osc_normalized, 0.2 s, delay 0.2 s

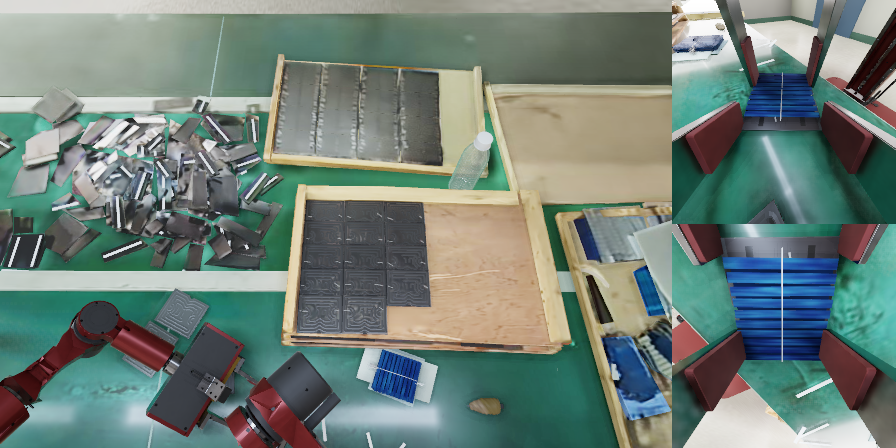R 392 104 20, 0 0 -100, 88 -47 0, 60. L 422 161 17, -42 -78 -46, -88 47 0, 66. Camera 404 8 804, 42 1 -91, 1 -100 -1

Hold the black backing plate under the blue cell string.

[0.000, -0.002, -0.010, 0.000, 0.000, 0.000, -0.15, 0.000, 0.000, 0.000, 0.000, 0.000, 0.000, -0.25]
